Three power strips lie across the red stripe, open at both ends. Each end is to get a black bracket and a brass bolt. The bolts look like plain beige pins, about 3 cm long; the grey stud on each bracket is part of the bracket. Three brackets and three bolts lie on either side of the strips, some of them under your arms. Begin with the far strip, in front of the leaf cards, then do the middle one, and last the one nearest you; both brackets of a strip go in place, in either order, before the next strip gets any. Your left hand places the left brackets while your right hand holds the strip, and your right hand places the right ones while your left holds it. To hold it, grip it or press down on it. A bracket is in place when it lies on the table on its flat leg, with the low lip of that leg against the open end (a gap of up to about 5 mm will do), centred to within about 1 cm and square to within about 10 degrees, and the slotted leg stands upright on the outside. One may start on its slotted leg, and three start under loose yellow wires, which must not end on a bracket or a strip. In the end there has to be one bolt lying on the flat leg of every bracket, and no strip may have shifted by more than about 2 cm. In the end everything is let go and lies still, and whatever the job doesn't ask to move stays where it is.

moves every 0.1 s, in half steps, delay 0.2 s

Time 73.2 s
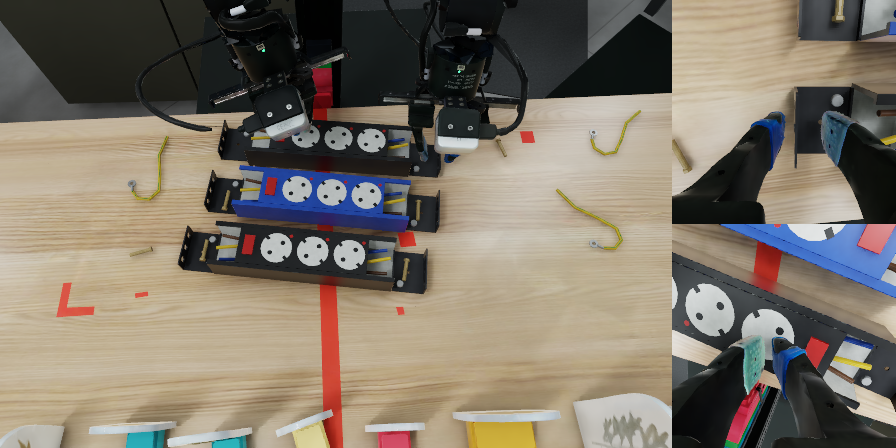C566 R489626339525596484406521474004e444573392 L532635332500595470400503509025e541572401

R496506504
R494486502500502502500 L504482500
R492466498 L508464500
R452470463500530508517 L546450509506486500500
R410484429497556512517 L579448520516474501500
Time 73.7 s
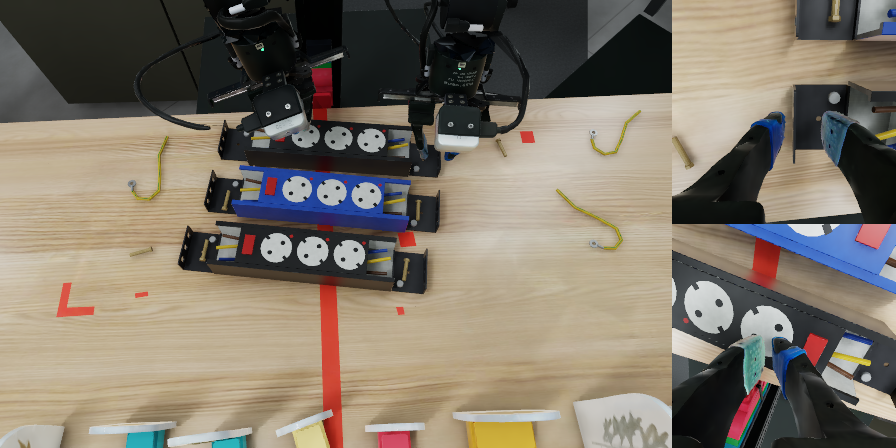C566 R487623339523596486404520479008e444573390 L533630333500596472400502507025e543572401

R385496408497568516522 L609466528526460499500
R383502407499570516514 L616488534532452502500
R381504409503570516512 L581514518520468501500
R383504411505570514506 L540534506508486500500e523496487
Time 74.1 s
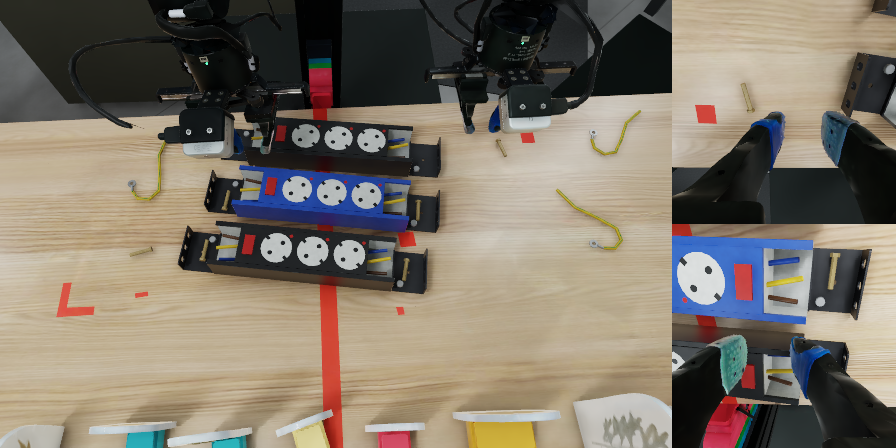C566 R469622323507597478402511518032e444574385 L550625339502599490401501485025e547571400

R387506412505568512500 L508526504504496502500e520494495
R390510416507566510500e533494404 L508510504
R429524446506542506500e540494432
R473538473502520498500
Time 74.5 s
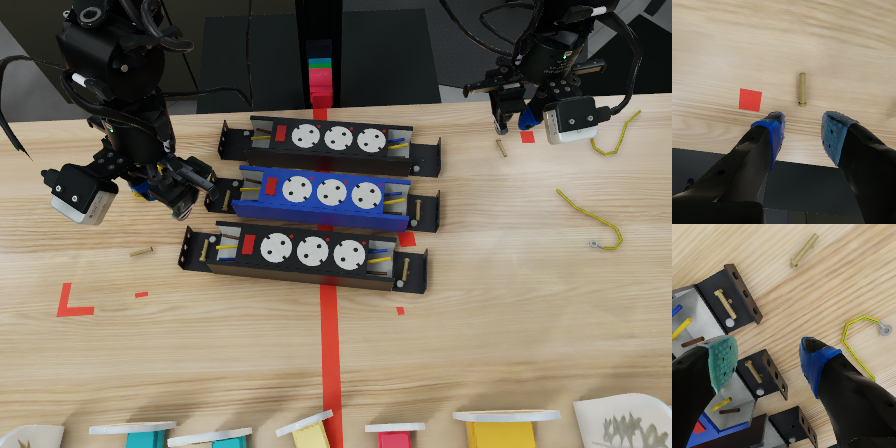C566 R445623304487598483422500563038e446575371 L556629340503600494402502478025e551570398

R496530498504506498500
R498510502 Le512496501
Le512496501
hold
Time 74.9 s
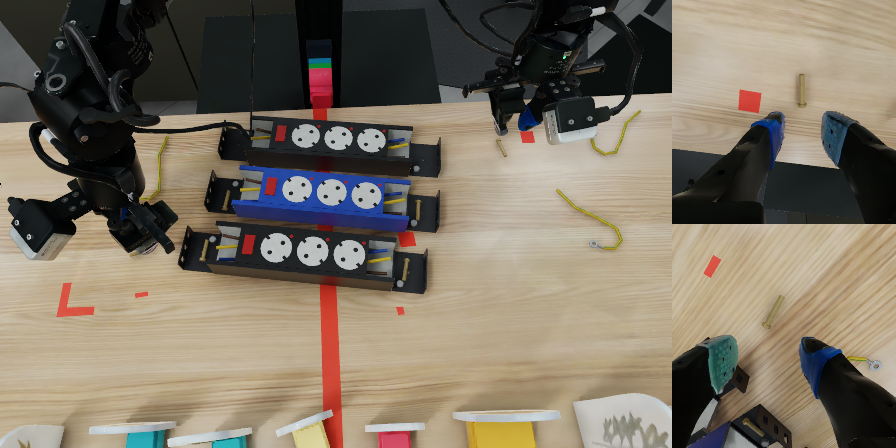C566 R441628302486598487428499569038e450574364 L555629340503600493402501478025e551570398

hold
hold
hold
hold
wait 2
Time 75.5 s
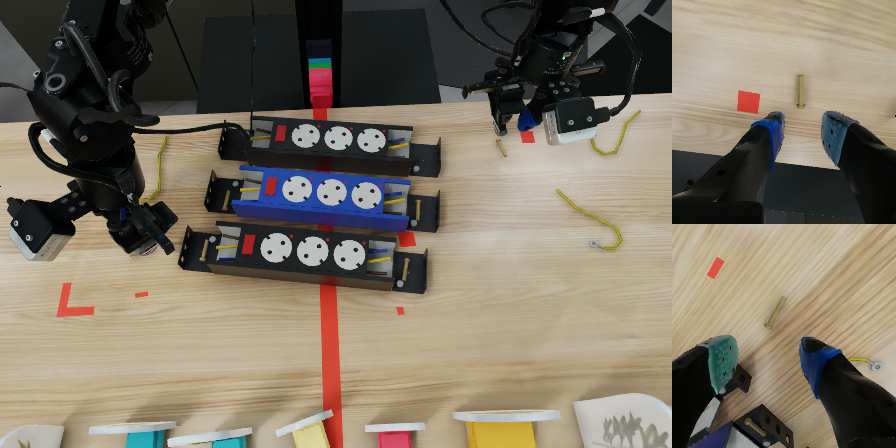C566 R441628301486598487428499569038e450574364 L556629340503600494402502478025e552570398

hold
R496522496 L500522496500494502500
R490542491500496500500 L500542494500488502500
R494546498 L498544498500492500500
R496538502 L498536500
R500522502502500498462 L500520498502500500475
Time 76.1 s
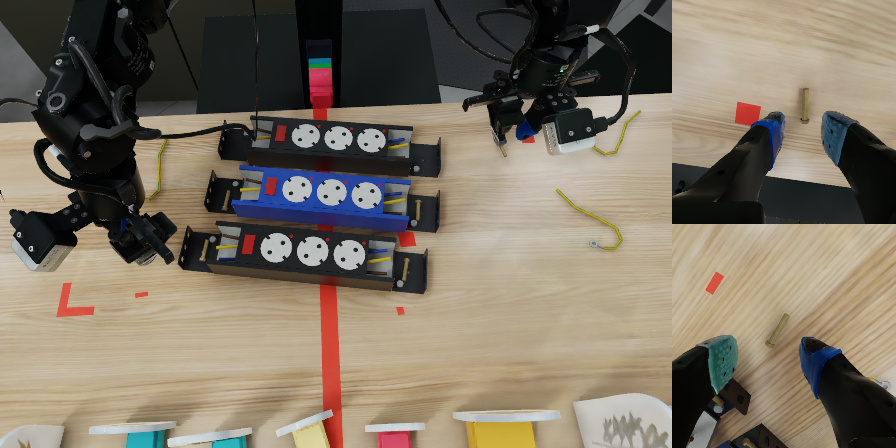C566 R439634300485598485427499568038e451573362 L556635339503600493404501473025e551571396

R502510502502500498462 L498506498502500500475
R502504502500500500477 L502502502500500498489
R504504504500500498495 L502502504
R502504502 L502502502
